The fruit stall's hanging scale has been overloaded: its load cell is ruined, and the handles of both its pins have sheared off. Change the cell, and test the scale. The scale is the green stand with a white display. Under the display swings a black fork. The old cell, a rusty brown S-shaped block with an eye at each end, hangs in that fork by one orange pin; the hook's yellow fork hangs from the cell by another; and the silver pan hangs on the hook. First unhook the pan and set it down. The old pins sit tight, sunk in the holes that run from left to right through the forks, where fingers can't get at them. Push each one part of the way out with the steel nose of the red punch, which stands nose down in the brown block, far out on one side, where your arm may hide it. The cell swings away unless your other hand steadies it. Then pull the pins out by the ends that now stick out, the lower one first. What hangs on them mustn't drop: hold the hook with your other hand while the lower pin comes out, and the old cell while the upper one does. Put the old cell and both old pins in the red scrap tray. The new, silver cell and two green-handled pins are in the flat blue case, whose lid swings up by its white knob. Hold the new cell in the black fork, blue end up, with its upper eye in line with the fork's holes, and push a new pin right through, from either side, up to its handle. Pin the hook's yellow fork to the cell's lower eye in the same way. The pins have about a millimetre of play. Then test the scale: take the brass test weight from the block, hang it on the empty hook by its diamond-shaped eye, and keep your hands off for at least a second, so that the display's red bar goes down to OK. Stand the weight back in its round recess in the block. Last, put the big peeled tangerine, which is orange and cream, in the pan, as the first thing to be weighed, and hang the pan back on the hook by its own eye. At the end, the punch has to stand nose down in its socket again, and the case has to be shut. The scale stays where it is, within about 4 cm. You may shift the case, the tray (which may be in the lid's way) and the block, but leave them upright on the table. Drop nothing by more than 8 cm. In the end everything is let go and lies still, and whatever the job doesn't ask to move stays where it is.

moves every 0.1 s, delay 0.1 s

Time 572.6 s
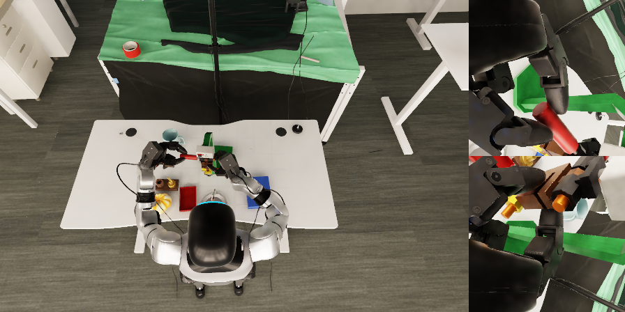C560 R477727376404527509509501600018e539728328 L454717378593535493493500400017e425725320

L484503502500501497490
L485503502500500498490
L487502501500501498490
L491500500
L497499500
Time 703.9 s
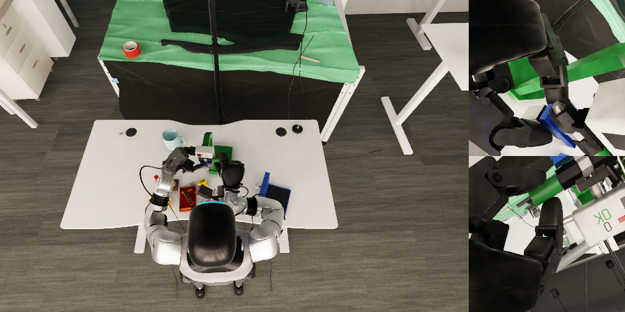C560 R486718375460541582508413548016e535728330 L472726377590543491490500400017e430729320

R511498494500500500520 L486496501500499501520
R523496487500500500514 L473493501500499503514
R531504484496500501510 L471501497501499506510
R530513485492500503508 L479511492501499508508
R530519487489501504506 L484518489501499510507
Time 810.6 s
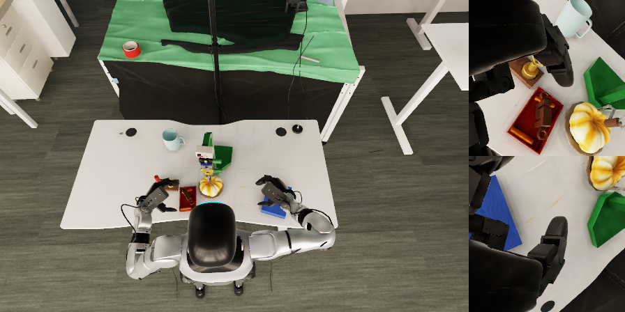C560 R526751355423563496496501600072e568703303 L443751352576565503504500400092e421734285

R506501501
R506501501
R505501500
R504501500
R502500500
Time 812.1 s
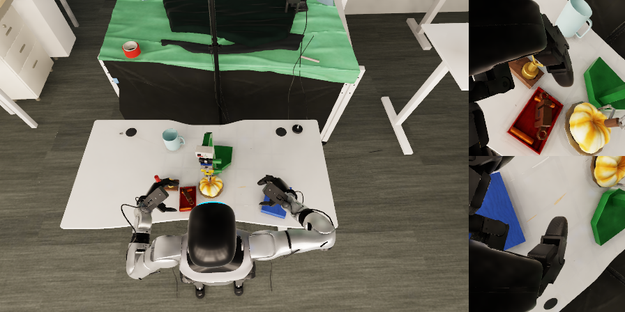C560 R527751355424565497497501600072e568703302 L443751352576565503504500400092e421734285

hold
hold
hold
hold
hold
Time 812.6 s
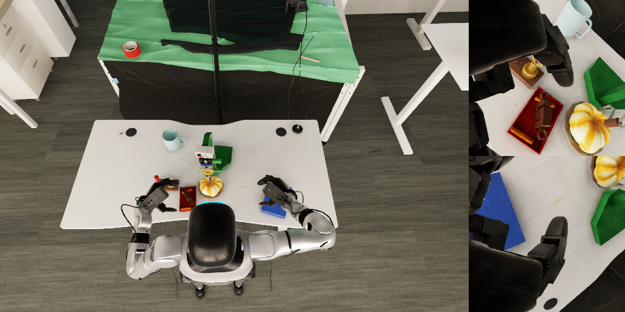C560 R527751355424565497497501600073e568703302 L443751352576565503504500400092e421734285

done
